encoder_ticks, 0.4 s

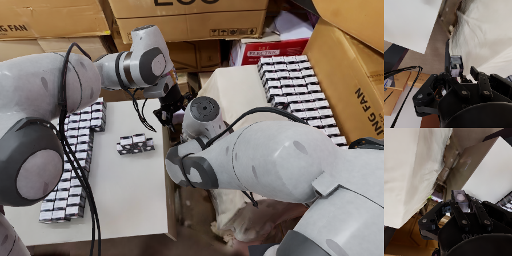R joints -105 -9 140 -148 16 164 -7, 416 -48 288, 16 8 -98, -48 88 -1, 32. L joints -3 30 -24 -104 -13 113 133, 472 -18 328, -44 -24 -86, 48 -88 0, 59. Camera 71 -22 1136, 43 -4 -90, -8 -100 0
853,1947,3637,363,2226,3913,1971,32,2009,2391,1771,866,1898,3338,3561,59

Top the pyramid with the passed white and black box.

853,1947,3637,363,2226,3913,1971,0,2001,2403,1769,829,1896,3388,3563,60
